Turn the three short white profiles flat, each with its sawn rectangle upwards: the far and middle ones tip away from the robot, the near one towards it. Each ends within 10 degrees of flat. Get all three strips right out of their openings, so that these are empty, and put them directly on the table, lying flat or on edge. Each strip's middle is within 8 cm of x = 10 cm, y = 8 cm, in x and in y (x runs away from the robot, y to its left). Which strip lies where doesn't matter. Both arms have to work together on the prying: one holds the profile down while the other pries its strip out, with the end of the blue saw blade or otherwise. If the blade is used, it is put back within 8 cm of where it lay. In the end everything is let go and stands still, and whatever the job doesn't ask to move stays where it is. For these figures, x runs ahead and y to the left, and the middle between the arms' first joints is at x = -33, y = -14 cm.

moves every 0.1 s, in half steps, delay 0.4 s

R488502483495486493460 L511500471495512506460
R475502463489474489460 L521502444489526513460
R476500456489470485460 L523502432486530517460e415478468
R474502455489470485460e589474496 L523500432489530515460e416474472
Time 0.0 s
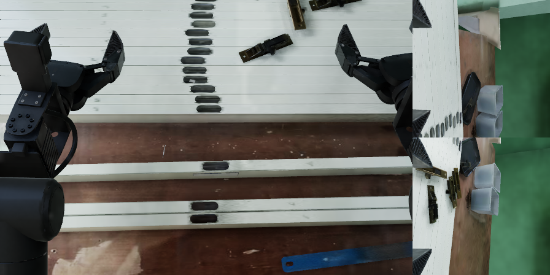C570 R567657364487527595599499514108e581653219 L451660361513529595599498487108e440653216

R474506457487470485460e586468502 L523502432489530515460
R476504458488468483460 L523504430487530515467
R472504457489468485460 L521502432488530517480
R474502457489470485467 L521502432488530517492
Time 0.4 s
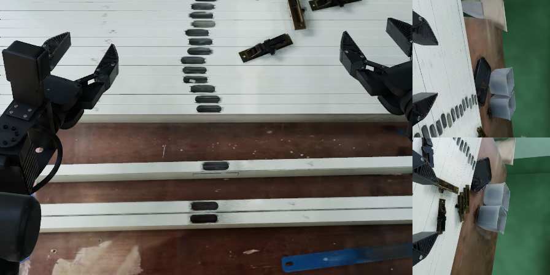C570 R561658356470537588594493535061e591650218 L456660348529538588594506467061e429650212

R474504457487470485480 L523504432487530515500
R474502459489468485495 L523504432489528515500
R474504459489468485500 L521506432489528515500
R474508457489470485500 L523508430487530515500
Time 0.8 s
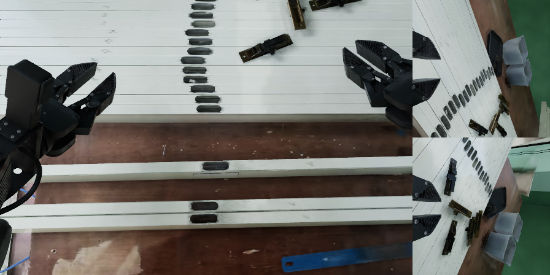C570 R556660346456549575582487556006e605644219 L461661334542550575583511446028e416644208

R474506457489470485500 L522506434486530517500
R474508457487468485500 L523508432489530515500
R474508459489468485500 L525506432489532515500
R476510460489470485500 L525510430487532515500
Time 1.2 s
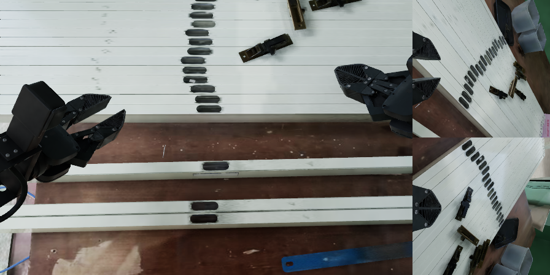C570 R550661337446559560565485574000e615636224 L466662319551561560568513428028e405635207

R476512460487470485500 L522510434489530515500
R478512462490468483500 L523512432489530515500
R479516464490468483500 L523514432487530515500
R477518464489470485500 L522516434487530515500
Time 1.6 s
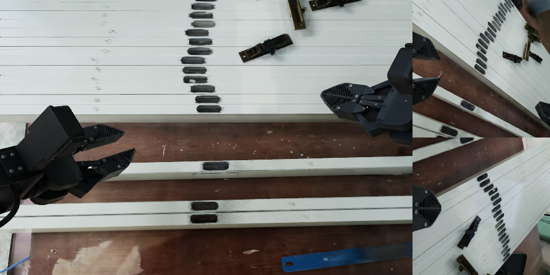C570 R544664327441570540545487588000e622628230 L471664305556572542549512414028e396626210

R488510483495484491500 L514508461493518509500
R489512487495484491500 L511510469495516508500
R490516481493480491500 L512514463493518509500
R490516483495482491500 L514514461493518509500
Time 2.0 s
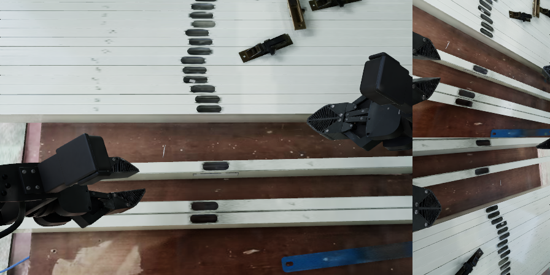C570 R539667319442579520522492597000e624621238 L476667291555581522528507404028e390618215

R497510492497490494500 L508508477497512506500
R497510494496492496500 L506512484498510504500
R496512496496490496500 L505516486495510506500
R496514496496490496500 L503516486495510506500
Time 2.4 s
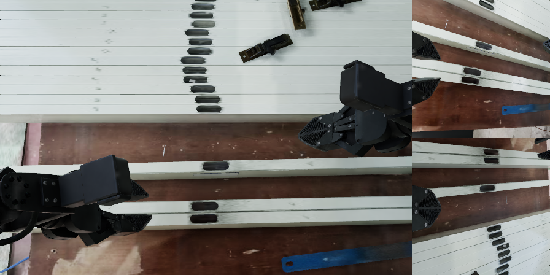C570 R537670315445583509510495599000e624619243 L478670284552585512516504401028e389615219

R496510498498492496500 L503512490498508504500
R496510498498494496500 L503512492498506504500
R496510498498494498500 L503512492496506504500
R496510498498492498500 L503512490496506504500
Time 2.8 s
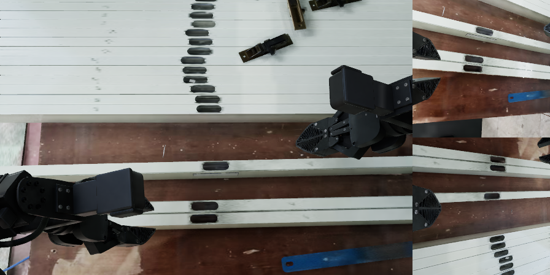C570 R537673313447585503503498600000e623618245 L479672281549587506509502400028e389614222

R498508498498494498500 L503510492498506502500
L502506496
hold
hold
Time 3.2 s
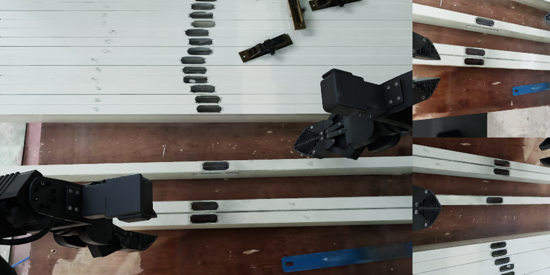C570 R536675313449586499498499600000e622618247 L479675279547588502504500400028e389614224

hold
R506510497 L506510497
R515518495 L515518491
R515516495 L513514491
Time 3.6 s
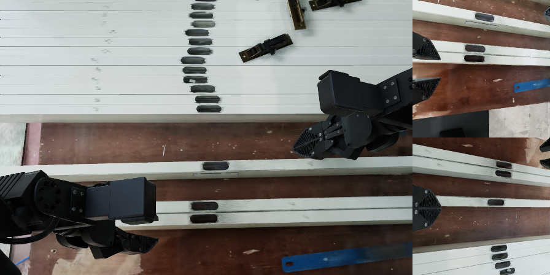C570 R536675313449586499497500600000e622618247 L480676278547588501503500400028e390615225

R510514497 L509512495
R506514499 L506514499
R508516497 L506516497
R506514497 L504514496
R506516499 L502514496
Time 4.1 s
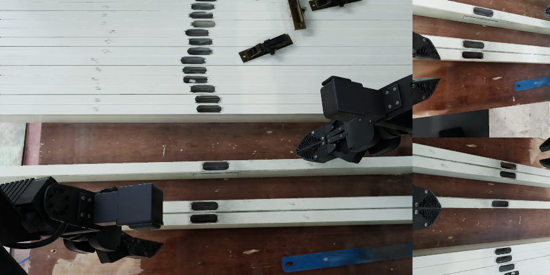C570 R537678312449586499496500600000e623618246 L482678277547588501503500400028e390616225

R506516501 L500514498
R506514499 L498512498
R504508498 L498508500
R502504498
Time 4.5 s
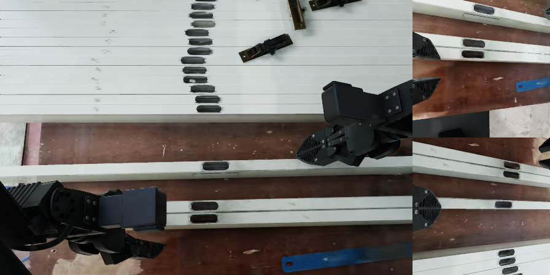C570 R538681312449586499497500600000e623619245 L482681277547588501503500400028e391617225

hold
hold
hold
hold
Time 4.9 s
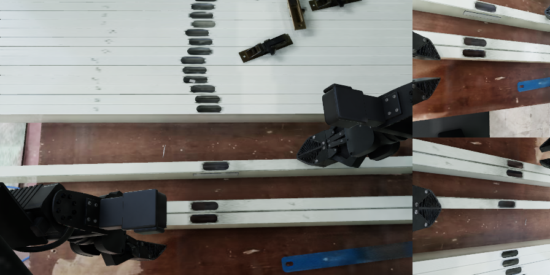C570 R539682312449586499497500600000e623619245 L482683277547588501503500400028e391618224

hold
L500504500
L500506500
L500506498
L500506498
L498506498
L498506498
L498506498
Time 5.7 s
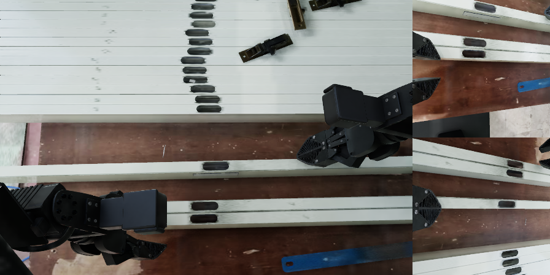C570 R539682312449586499497500600000e623619245 L482683277547588501502500400028e391617224

L498506498
L498506498
L498506498
R503504508 L499506490
R504508516 L498508482
R504508522 L499508472
R504508522 L497508468
R502508520 L497508464
R502506518 L497508464
R496500518 L501504466
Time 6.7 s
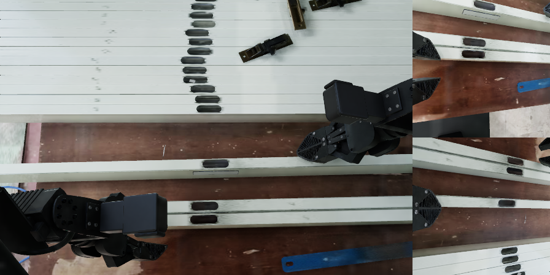C570 R539682315449586499496499600000e622619246 L483683276548588504503503400028e390617223

R492494517 L502498474
R492480517 L504482482
R494472516 L502474484
R492476481 L502476498496500500500
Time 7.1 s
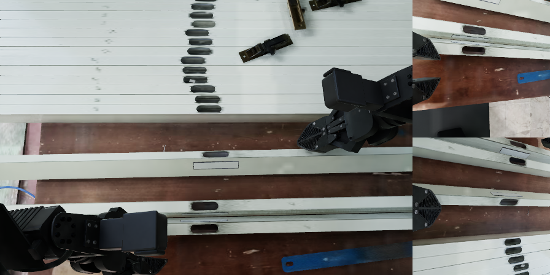C570 R539683318450586499497500600000e620620248 L482684270547588501503500400028e389616220

R489484447 L503482510492500499500
R489492443 L504488516
R489496443 L504492516494500499500
R488496435 L507492515490502501500
